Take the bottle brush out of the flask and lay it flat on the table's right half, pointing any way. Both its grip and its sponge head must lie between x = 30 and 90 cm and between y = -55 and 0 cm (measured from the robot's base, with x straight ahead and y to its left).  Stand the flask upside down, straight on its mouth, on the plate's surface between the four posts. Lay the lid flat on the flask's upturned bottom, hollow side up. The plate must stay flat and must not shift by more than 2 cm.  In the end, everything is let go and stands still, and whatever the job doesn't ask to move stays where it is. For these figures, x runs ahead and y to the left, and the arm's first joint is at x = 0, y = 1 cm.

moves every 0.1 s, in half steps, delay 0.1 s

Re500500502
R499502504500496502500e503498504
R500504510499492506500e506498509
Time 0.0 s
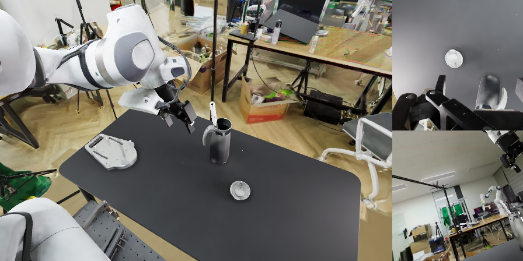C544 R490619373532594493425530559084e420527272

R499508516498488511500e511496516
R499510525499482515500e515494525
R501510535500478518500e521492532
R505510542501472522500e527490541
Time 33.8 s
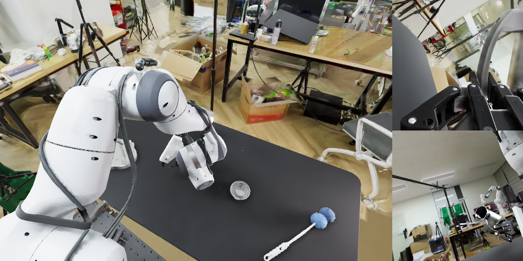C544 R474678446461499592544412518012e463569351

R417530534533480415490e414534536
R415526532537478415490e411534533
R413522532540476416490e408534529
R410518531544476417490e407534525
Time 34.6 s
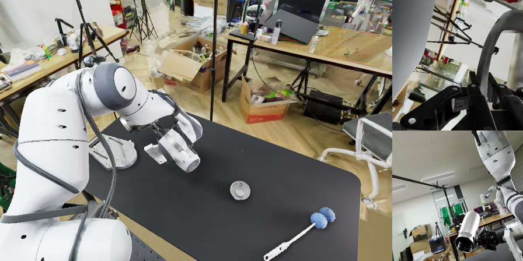C544 R443682454440509579462409481012e438574358

R409502523553472432490e413532504
R410498521554472436490e414532499
R412496518555472440490e418530497
R416494518554472446490e423530494
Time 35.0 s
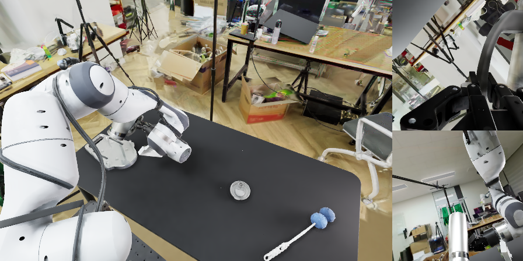C544 R427682456431513571440435453012e425576357

R420492517551474451490e427530493
R424490516550476455490e433528492
R429490513547478460490e439526490
R435490511544478466490e445526489
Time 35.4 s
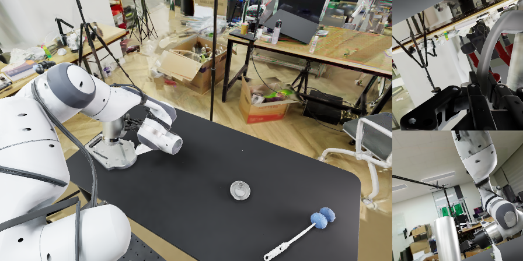C544 R413680457425516564435466432012e415577355

R443490512539482471490e451526492
R453490512536484476490e458524492
R463490510531488481490e466522493
R473490510526490486490e473520496
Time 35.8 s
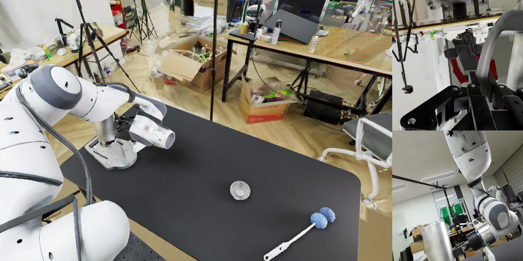C544 R403679457421517558440489421012e409578353

R486492509519494492490e481518498
R496494511512498498490e488518500
R502494512508500500490
R506494511506500501490
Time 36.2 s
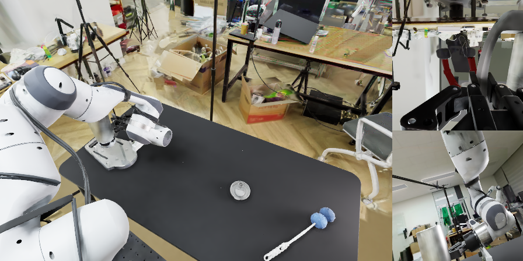C544 R400679457419518556443498418012e406579353

R506494511507500503490
R504494509505500503490
R502496508
R501500506
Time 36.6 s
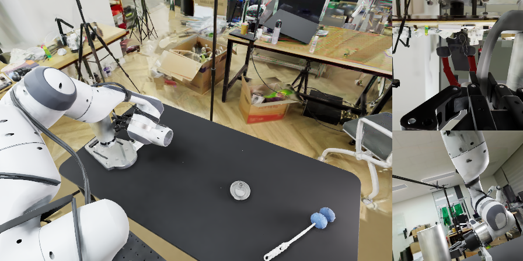C544 R400678458419517557443500418012e406580353

hold
hold
hold
hold
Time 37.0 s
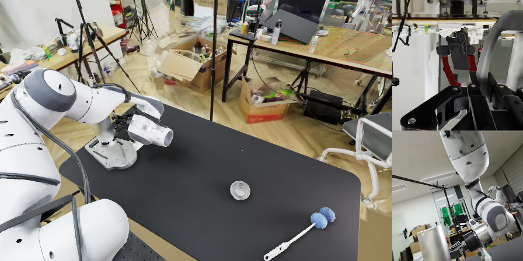C544 R400678458419516556443501418012e405581353

hold
R500522500
R500542498
R500556500
R498558500
R498552502
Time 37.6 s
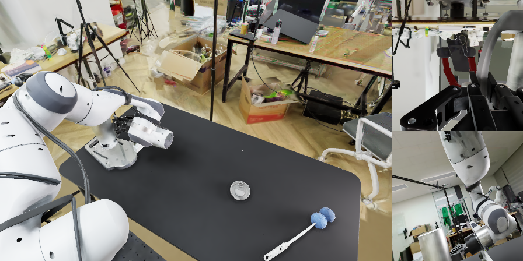C544 R400683458419517557443500418012e405584354

R501540504
R503530505
R503520505
R503516505
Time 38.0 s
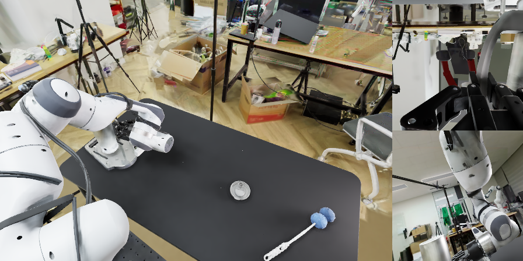C544 R400689458419518556443499418012e405589355

R501516506
R501518504
R501520504
R502516502
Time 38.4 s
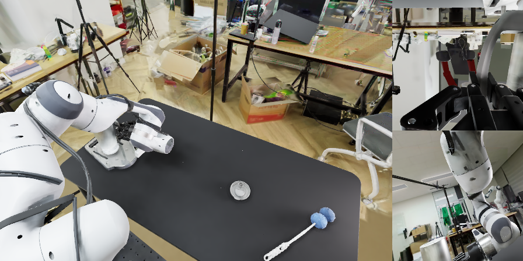C544 R400691458419517556443498418012e405591356

R503512504
R503506504
R503502504506502501490
R502500502506502501490
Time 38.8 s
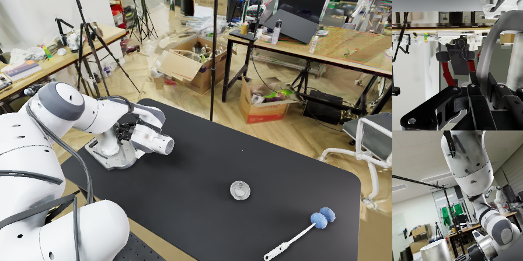C544 R400693458419518556443498418012e406592356

R502500502504502501516
R502498502504502501516
R502496502502502502516
R502502500502502498507
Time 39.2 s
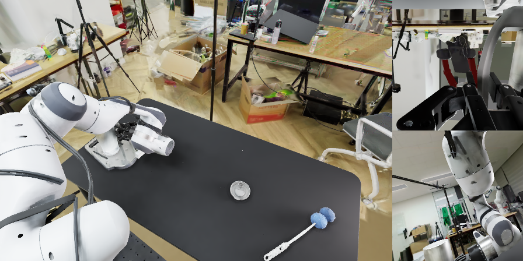C544 R400692459419515557443499418024e407593357

R524502479
R547498462
R570494445
R562494446
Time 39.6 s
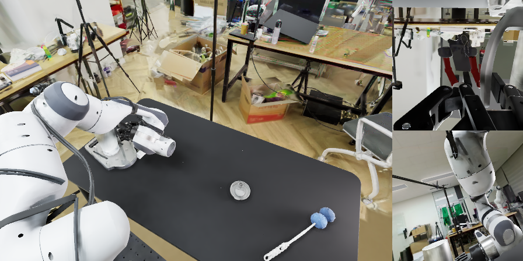C544 R404692458420514558442501419028e408592357

R566456454495498497491
R566418462495496497491e499444486
R562378475495496497493e493422477
R558354484493498497500
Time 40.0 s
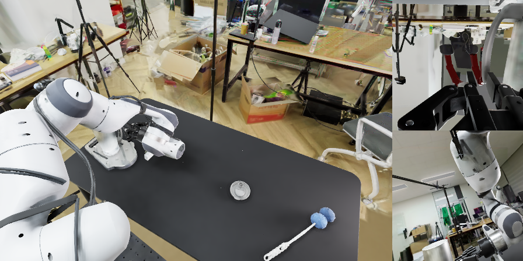C544 R414686454420513558441502419018e411589357

R549346490491498498500
R541346491491498498500
R539348490491498498500
R539350490492498500500
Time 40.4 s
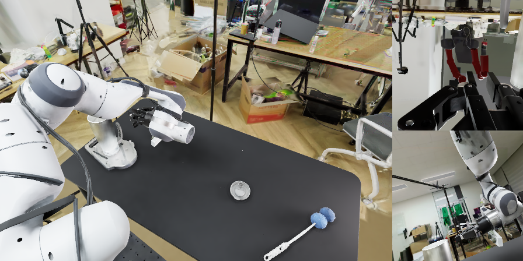C544 R424664455420513558442503419018e412577354

R524396487490500500500
R509442484490500500500
R496482480490500500500
R488504482489498498500
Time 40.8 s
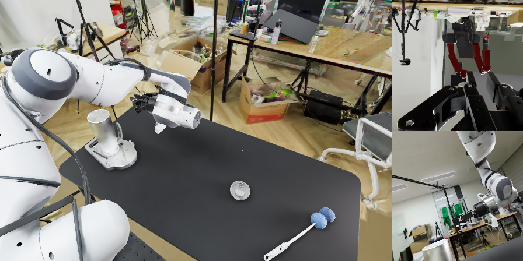C544 R429647456420513558442503419018e414568351

R489510484489498498500
R489506486491498498500
R494502489493498497500
R499500494
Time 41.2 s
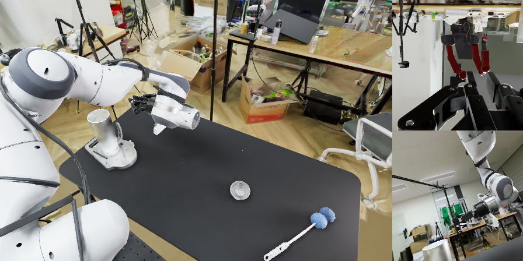C544 R428648455419514557442501418018e413567350

hold
hold
hold
hold
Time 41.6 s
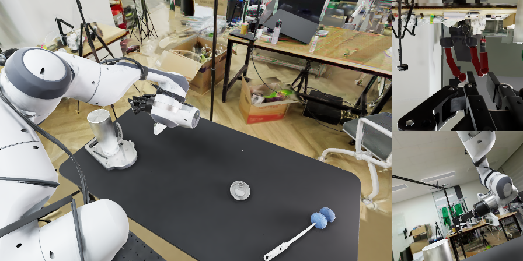C544 R428648454419516556443500418018e412567350

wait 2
R507506503498504500500e504498499
R527524501489508498500e509498502
R558552496477516497500e517498505
R594582489462526494500e529498510
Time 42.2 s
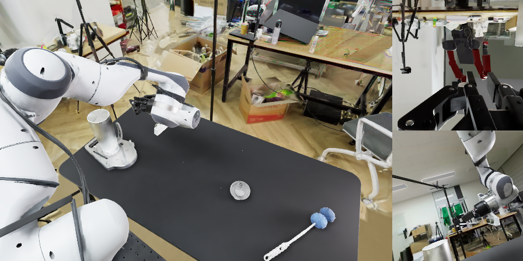C544 R430650454421519558441498419018e413567350

R632608479450536494500e540500514
R666626463441546492500e550500516
R693638444435556491500e559500518
R710644420430562490500e565500517
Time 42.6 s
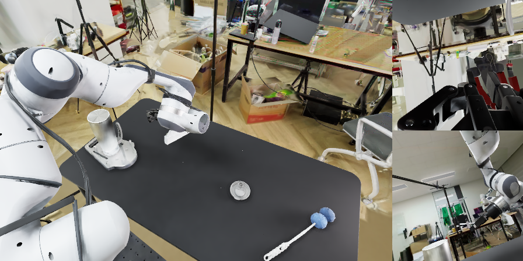C544 R450667450435541564426483435018e417567351

R722642397429568490500e569498516
R725632375430574488500e572498514
R726616359432576488500e574498511
R719598344438576484500e573496507
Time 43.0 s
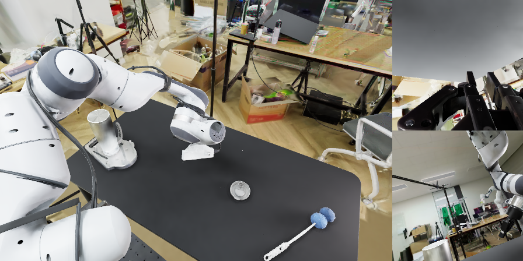C544 R486689434463570561407474474018e426568354

R705576339443576483500e571496506
R689558340451572482500e568496502
R666540347459566482500e562496501
R641528362466558483500e557496498
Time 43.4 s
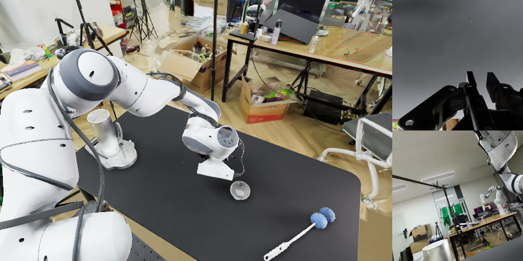C544 R519701408494590544403485518018e435568355

R612518383474550485500e549498498
R583510409481540488500e540496498
R552508438488528492500e528496496
R524506466493516497500e518496498
